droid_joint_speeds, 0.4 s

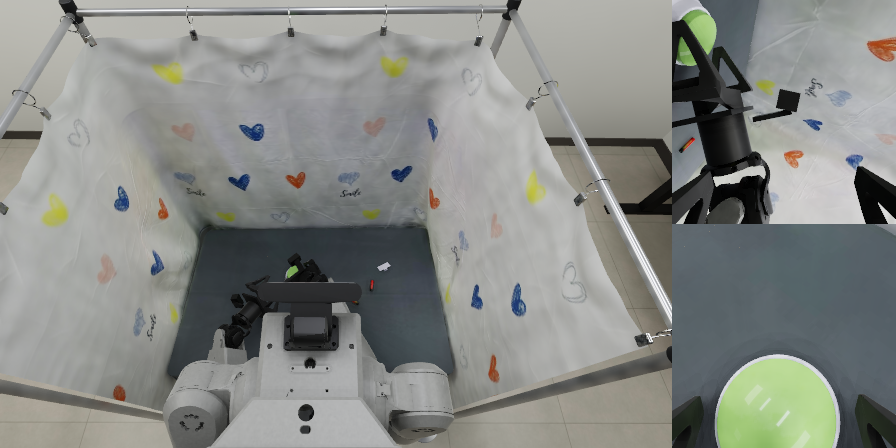R joints 5 -1 28 100 15 -45 21, 502 92 41, 55 49 -67, 66 -75 0, 89. L joints -38 3 7 -131 129 23 -32, 381 157 191, 83 -52 -22, 42 29 86, 89. Camera -87 -35 1385, 52 -2 -86, -1 -100 2

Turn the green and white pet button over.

[0.00, 0.00, 0.01, 0.01, 0.01, -0.01, -0.01, 0.62, 0.00, 0.00, 0.00, 0.00, 0.00, 0.00, 0.00, 0.00]
